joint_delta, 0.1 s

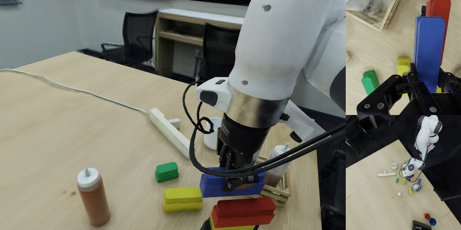R joints 18 13 19 -132 -9 146 -1, 420 323 147, 2 -1 -100, -70 72 -2, 32. Camera 356 611 485, 49 -67 -57, -78 -62 5

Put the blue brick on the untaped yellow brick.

R515591475602454484524469
